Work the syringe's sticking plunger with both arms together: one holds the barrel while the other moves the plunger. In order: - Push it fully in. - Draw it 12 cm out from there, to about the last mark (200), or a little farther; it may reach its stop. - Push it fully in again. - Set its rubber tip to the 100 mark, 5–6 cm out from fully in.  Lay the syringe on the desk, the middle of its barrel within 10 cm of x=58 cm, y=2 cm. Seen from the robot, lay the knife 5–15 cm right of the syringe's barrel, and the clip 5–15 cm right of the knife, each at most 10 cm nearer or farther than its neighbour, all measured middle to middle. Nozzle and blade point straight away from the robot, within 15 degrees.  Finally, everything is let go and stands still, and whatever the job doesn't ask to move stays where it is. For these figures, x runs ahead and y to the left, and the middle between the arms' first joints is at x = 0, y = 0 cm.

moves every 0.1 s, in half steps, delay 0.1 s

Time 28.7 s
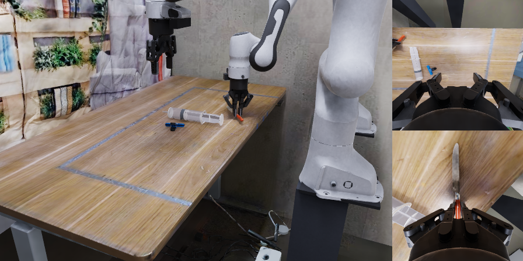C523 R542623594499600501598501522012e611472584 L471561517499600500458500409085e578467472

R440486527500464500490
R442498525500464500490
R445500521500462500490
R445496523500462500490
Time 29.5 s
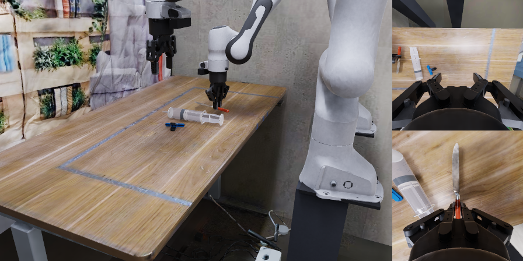C523 R520620604499600500571500570012e603477588 L471561517499600500458500409085e578467472

R445498523500464500490
R447498519500466500490
R466500512500478500490
R479510509500488500490
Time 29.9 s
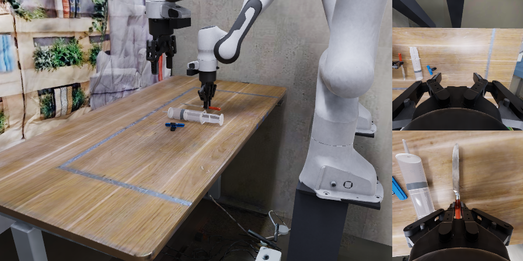C523 R510620608499600500552501586012e597481592 L471561517499600500458500409085e578467472

R489518505500492500490
R486522502500494500490
R485516504500494502490
R488510502
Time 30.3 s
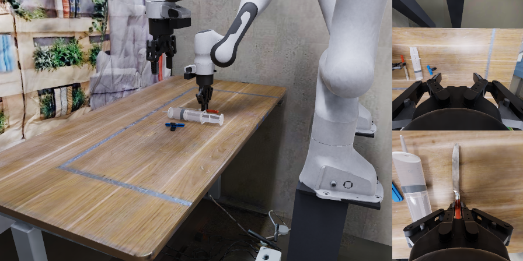C523 R508624609500600500546500589012e593484593 L471561517499600500458500409085e578467472

R492508501500496502490
R490510503500494500490
R490510503
R490508503500496502490
